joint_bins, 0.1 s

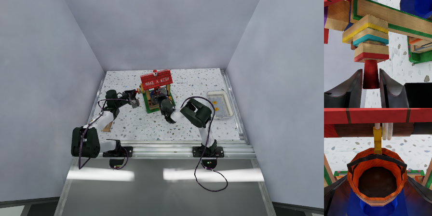R joints 51 115 51 72 34 -5, 395 26 152, 96 27 11, 27 -96 0, 61. L joints -5 69 34 17 41 77, 363 186 193, 66 -72 -22, -45 -14 -88, 18. Camera -208 -47 932, 51 5 -86, 1 -100 -5

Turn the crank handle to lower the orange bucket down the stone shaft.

128 127 128 127 127 128 60 128 128 128 128 128 128 33
